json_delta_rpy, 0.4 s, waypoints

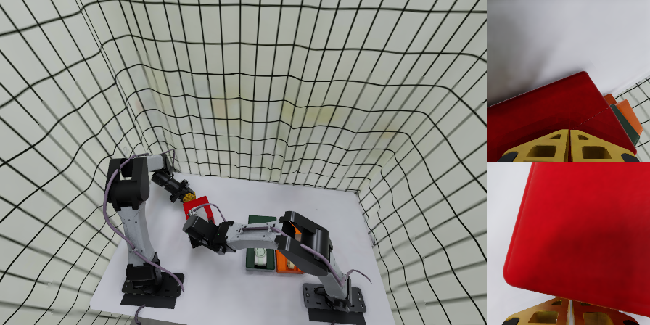R 181 198 40, 41 54 -73, 59 -77 -24, 0. L 312 238 48, -21 -78 -60, 66 -56 50, 0. Camera -110 7 793, 66 3 -75, 6 -100 2

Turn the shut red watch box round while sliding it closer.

{"right": {"position": {"x": 3.4, "y": 21.4, "z": 21.0}, "rotation": {"roll": 3.3, "pitch": -2.2, "yaw": -6.5}}, "left": {"position": {"x": -4.9, "y": -6.7, "z": 5.7}, "rotation": {"roll": 1.8, "pitch": -0.1, "yaw": -0.7}}}
